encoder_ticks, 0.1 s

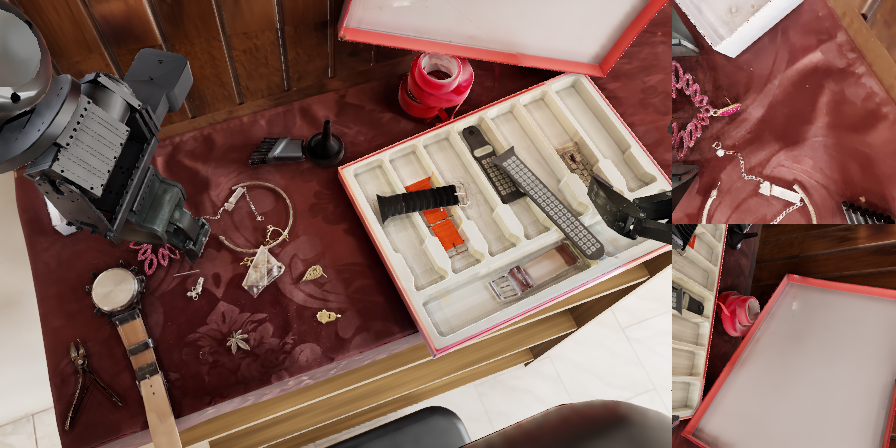R joints 27 -9 -44 -159 -27 62 36, 360 -325 112, 92 29 -27, 29 -96 -2, 107. L joints -103 26 -113 -75 145 74 39, 462 128 8, 0 0 -100, -57 -82 0, 80. Camera 160 37 621, 38 -14 -91, -34 -94 0
2354,1944,1542,234,1745,2757,2460,107,878,2343,759,1197,3703,2888,2487,80

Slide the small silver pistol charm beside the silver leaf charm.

2354,1944,1542,234,1745,2757,2460,107,850,2342,754,1200,3735,2906,2498,86
